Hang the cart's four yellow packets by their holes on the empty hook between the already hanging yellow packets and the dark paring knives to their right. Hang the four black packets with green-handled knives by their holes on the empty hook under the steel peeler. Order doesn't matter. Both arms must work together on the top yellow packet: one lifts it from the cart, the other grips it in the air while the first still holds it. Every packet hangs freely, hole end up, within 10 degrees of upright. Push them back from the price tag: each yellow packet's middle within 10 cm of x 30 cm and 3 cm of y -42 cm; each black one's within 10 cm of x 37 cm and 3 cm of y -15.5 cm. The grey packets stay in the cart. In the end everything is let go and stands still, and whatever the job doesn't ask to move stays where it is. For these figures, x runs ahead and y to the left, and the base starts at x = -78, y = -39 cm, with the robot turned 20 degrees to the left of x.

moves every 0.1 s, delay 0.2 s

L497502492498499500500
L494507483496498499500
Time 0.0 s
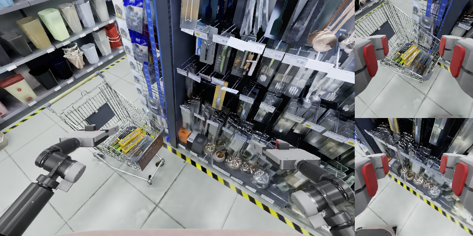C550 R610688363503567574600498497105e609624227 L401684387499566575600504497105e396622249 E500550

L489511470494497498500
L484515457492496498500
L481515450490495498500
L479517446489494497500
L479517446490495497500
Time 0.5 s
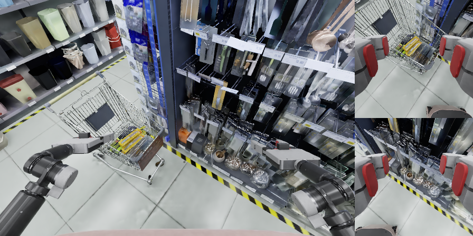C550 R610688363503568574600498497106e609624227 L394689370496575566600503503106e393623242 E500550

L479517446489495498500
L479517446489494498500
L479516446489494497500
L478517445489495497500
L478516446489495498500
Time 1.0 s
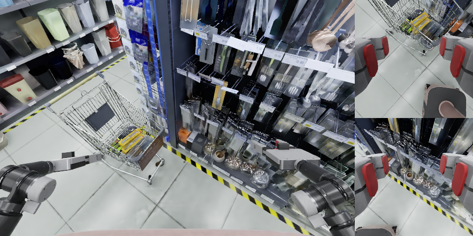C550 R610688363503568574600498497106e609624227 L382697341494587550599500512106e388622232 E500550

L478516445489494498500
L479516446489494498500
L480516449490495498500
L481514453491495498500
L486511464493496499500e503499491
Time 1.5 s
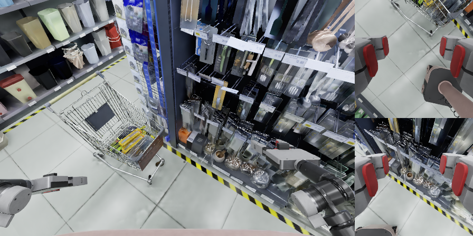C550 R610688363503568574600498497106e609624227 L370704313494595531598500521106e383620223 E500550

L492507477496497499500e506501495
L497504488498498499500
L499503495
L500502497
L501502497
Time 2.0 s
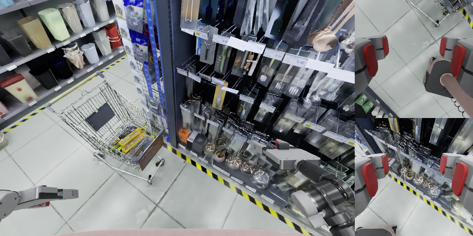C550 R610688363503568574600498497106e609624227 L365707303493597525597501525106e383619220 E500550

L501502498
L501502498
L500501498
L500501499
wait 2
R499499501e500500500
R497496502501501501500e501500499
R495491503503502502500e501500498
R492488504504502502500e501500497
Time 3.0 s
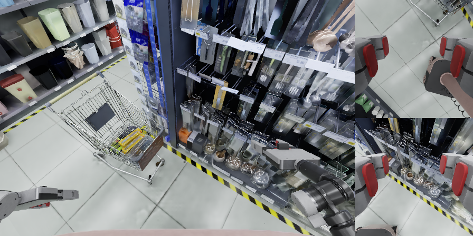C550 R610687363503567574600498497106e609624227 L365707303493597524597500525106e383619219 E500550

R487483506505502503500e502500498
R484478507506503504500e503500498
R480474507507503505500e503500498
R475471507508502506500e502500497
R472466507509502507500e502500497
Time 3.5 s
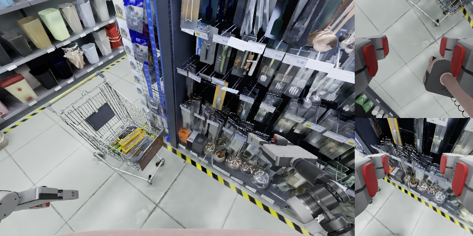C550 R603676367503559581599506491106e611624225 L365707303493597524597500525106e383619219 E500550

R468463504509502509500e503500496
R464460502510501511500e503500495
R461459499510501513500e503500494
R460457496510500514500e502500495
R459456493509499515500e502500495
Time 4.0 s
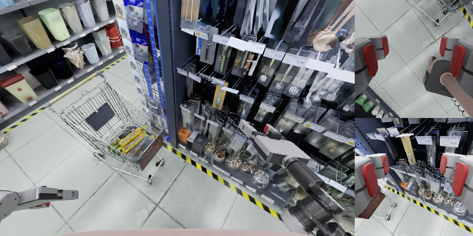C550 R587657370498544590596525490106e612624223 L365707303493597524597500525106e383619219 E500550

R459456490509499515500e502500496
R460457488508498516500e502500495
R463458486507498516500e501500495
R466460485507498515500e501500495
R468464484506497514500e502499495
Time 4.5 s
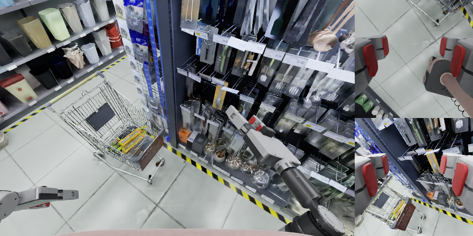C550 R565632365486526596584554498106e613624220 L365707303493597524597500525106e383619219 E500550

R473468484504497513500e502499495
R479472486504497512500e501499495
R483477488503497510500e502499496
R489485491502498506500e501500498
R493491495501499504500e500500499
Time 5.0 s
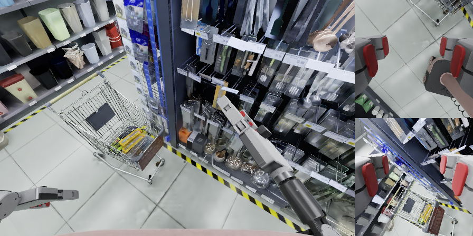C550 R549613356475511596567574509106e614624218 L365707303493597524597500525106e383619219 E500550

R497498498e499501500
hold
hold
hold
hold
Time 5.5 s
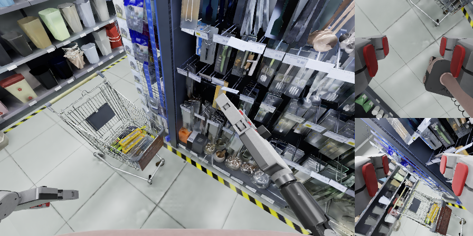C550 R547610355474509596564576510106e614624217 L365707303493597524597500525106e383619220 E500550

B504503496
B508506492
B512509488
B514511487
B515511486
B515511486
B515511485
B516512485
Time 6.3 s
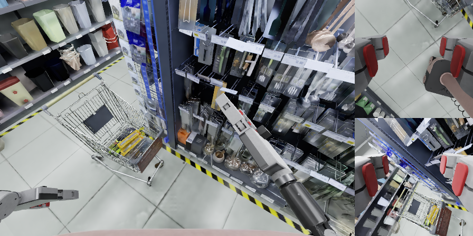C550 R546612354476509597564576509106e610625215 L363708304494597524597500523106e379621221 E500550

B516512485
B516512485
B515512485
B515512486
B515511486
